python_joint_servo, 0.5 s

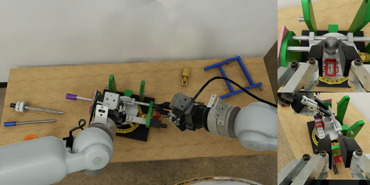R joints 50 27 -97 128 78 -13 7, 408 -32 467, 41 66 -63, 86 -51 3, 17. L joints -11 -38 66 -123 -98 9 -60, 473 92 374, 68 -18 -71, -26 -97 0, 23. Camera 129 45 1214, 41 -3 -91, -6 -100 0
right.servo_j([0.865, 0.468, -1.700, 2.232, 1.361, -0.231, 0.115])
right.gripper.move(0.017)
left.servo_j([-0.197, -0.668, 1.152, -2.143, -1.707, 0.164, -1.040])
left.gripper.move(0.023)

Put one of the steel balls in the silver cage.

right.gripper.move(0.018)
left.servo_j([-0.174, -0.682, 1.165, -2.115, -1.676, 0.146, -1.026])
left.gripper.move(0.000)
